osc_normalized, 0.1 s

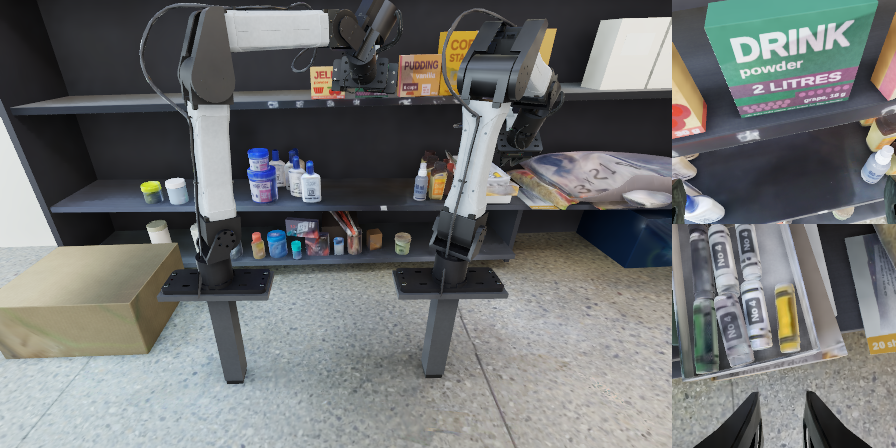R 339 -471 158, 58 -13 -80, -15 -99 4, 23. L 338 -82 346, 89 -15 -44, -18 -98 -3, 98. Camera -556 -1 439, 89 -1 -46, -1 -100 0

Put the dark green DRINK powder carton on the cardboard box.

[0.019, -0.001, -0.020, 0.005, 0.009, 0.003, 0.55, 0.037, -0.013, -0.004, 0.001, -0.008, 0.015, -1.00]
